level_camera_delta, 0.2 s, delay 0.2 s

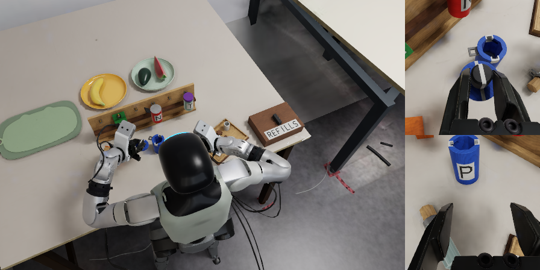R -47 1027 616, -85 43 31, 36 2 93, 59. L -215 981 590, 42 58 70, 86 0 -51, 22. Camera 1104, 0 84 54, 100 -1 0

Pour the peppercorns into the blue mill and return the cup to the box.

R603479525502538501483 L498502499499499500478
